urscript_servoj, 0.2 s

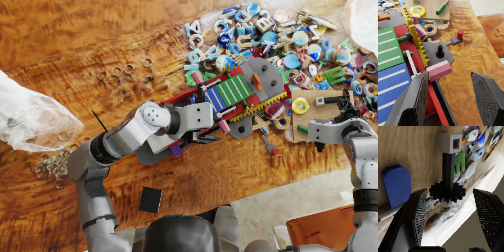R joints -114 -100 122 11 7 -8 26, 348 -358 79, 71 -10 -69, 70 22 69, 44. L joints -86 38 -30 -7 -52 73 -46, 277 -56 140, 5 -81 -58, -100 -7 2, 40. Camera 117 -2 846, 23 1 -97, 4 -100 0
servoj([-1.9871, -1.7457, 2.1312, 0.1940, 0.1242, -0.1464, 0.4510]) # right
rq_move(117) # right
servoj([-1.4996, 0.6686, -0.5289, -0.1233, -0.9087, 1.2812, -0.8000]) # left
rq_move(131) # left

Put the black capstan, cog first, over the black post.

servoj([-1.9788, -1.7298, 2.1308, 0.1908, 0.1265, -0.1364, 0.4313]) # right
rq_move(114) # right
servoj([-1.4981, 0.6812, -0.4844, -0.1365, -0.9225, 1.2742, -0.7898]) # left
rq_move(130) # left
